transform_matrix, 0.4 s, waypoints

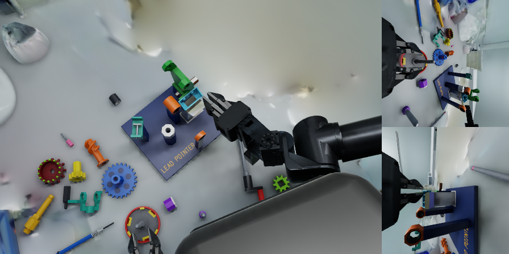R 395 -100 148, 86 30 -41, -34 94 0, 11. L 139 183 68, 87 -4 -50, -5 -100 -1, 34. Camera 164 42 907, 23 -9 -97, -36 -93 0
right matrix: -0.385 -0.336 0.860 0.395 -0.142 0.942 0.305 -0.100 -0.912 -0.005 -0.410 0.148; gripper: 0.011
left matrix: 0.498 -0.047 0.866 0.139 -0.032 -0.999 -0.035 0.183 0.867 -0.010 -0.499 0.068; gripper: 0.034

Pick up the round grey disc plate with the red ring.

right matrix: -0.385 -0.336 0.859 0.394 -0.142 0.942 0.305 -0.100 -0.912 -0.004 -0.411 0.148; gripper: 0.010
left matrix: 0.499 -0.048 0.865 0.147 -0.031 -0.999 -0.037 0.182 0.866 -0.008 -0.500 0.062
